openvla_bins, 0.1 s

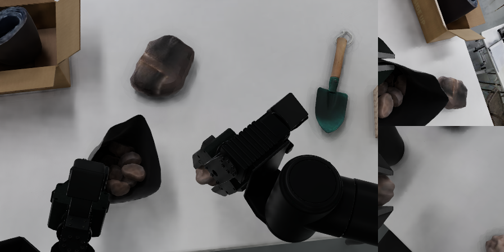R 37 78 905, -24 26 94, 62 78 -6, 41. L -168 75 900, -4 -52 85, 96 22 17, 9. Camera 1031, 0 -31 -95

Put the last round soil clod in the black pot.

119 126 125 127 128 135 0 128 128 128 128 128 128 0
